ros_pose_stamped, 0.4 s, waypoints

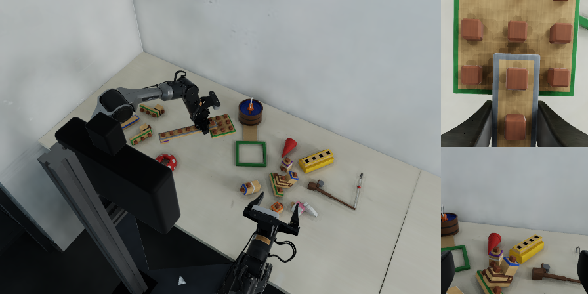R 186 -273 226, 99 12 -5, 13 -99 5, 98. L 389 130 120, 18 -15 -97, -64 -77 0, 31. Camera -346 -411 1176, 51 33 -79, 53 -85 -1
right_pose: {position: {x: 0.1862, y: -0.2731, z: 0.2259}, orientation: {x: -0.722, y: -0.065, z: -0.689, w: 0.024}}
right_gripper: {position: 0.0984}
left_pose: {position: {x: 0.3888, y: 0.1305, z: 0.1199}, orientation: {x: 0.933, y: -0.338, z: 0.113, w: 0.041}}
left_gripper: {position: 0.0312}

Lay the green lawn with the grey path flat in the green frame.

left_pose: {position: {x: 0.4088, y: 0.0247, z: 0.0779}, orientation: {x: 0.868, y: -0.480, z: 0.111, w: 0.059}}
left_gripper: {position: 0.0000}
